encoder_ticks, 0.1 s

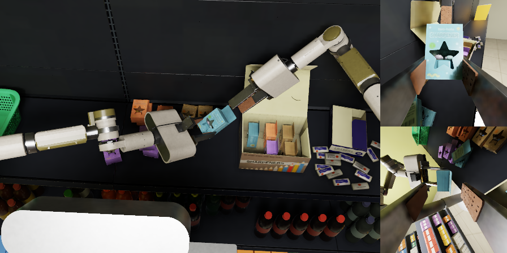R joints -10 68 -34 139 93 -23, 577 -185 257, -31 73 -61, 37 -49 -79, 56. L joints 24 71 -86 147 -17 148, 540 -98 195, 48 -79 -38, -87 -48 -10, 45. Camera -61 -82 1083, 56 3 -83, 5 -100 0
1937,2822,1665,3632,3107,1789,56,2317,2856,1067,3720,1854,3736,45

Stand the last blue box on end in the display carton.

1935,2820,1657,3632,3101,1792,56,2313,2860,1070,3712,1852,3738,42
